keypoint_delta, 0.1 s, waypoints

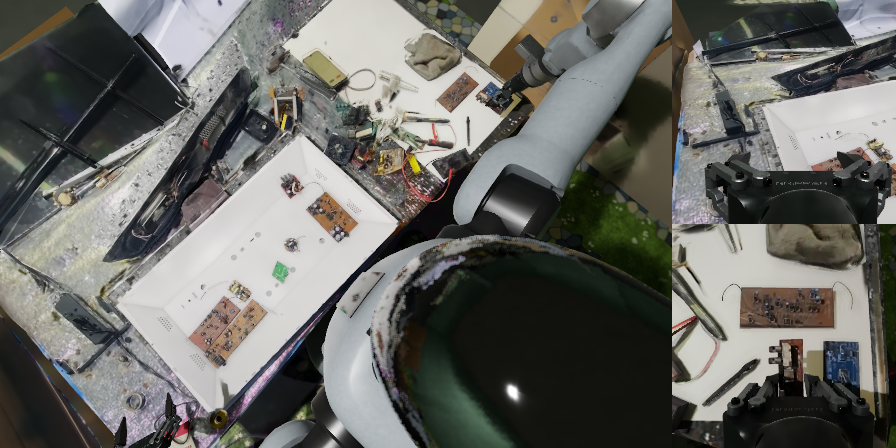R 484 1008 627, -18 97 17, 70 1 72, 30. L -415 853 -209, -38 60 70, 88 -1 48, 102. Camera 1076, 0 97 22, 100 0 0

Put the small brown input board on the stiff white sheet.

R502530502506500507496499497
